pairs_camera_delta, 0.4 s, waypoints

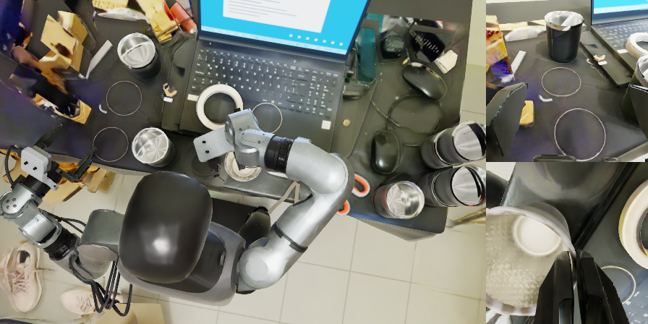R -11 -34 918, -7 16 98, -29 -95 13, 3. L -347 -44 881, 52 -77 37, 85 52 -10, 82. Camera 1007, 0 -11 -99

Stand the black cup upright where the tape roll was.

R: position x=-50 y=-7 z=+0 rotation rx=+0.4 ry=-0.1 rz=+1.3 grip=-3 | L: position x=+0 y=+0 z=+0
